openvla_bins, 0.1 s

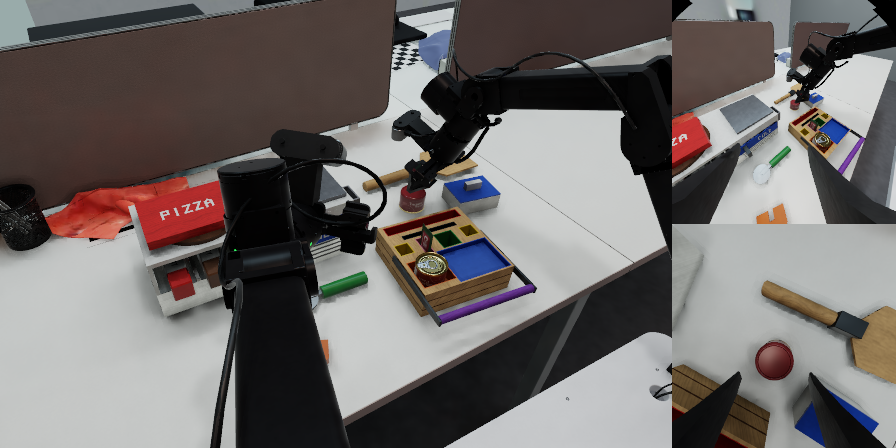R 171 -88 964, -32 53 79, 61 -52 60, 73. L -18 -25 616, 28 -32 90, 95 20 -23, 74. Camera 631, 0 -76 -65

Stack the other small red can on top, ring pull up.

128 128 128 128 128 128 216 128 128 128 128 128 128 216
